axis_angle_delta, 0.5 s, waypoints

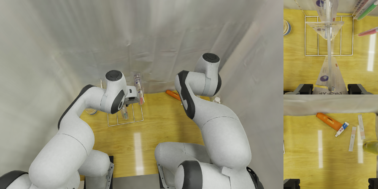R 329 -348 347, -2 0 -100, 3 -100 0, 78. L 285 53 313, -3 0 -100, 11 -99 0, 41. Camera -91 -42 1126, 48 -2 -88, -5 -100 -1

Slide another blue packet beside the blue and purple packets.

right position: 0.0 0.0 0.0; rotation: 0.51 -0.26 0.82 0.1
left position: 3.4 0.0 -0.2; rotation: -0.54 0.52 0.66 0.1; gripper: 3.6
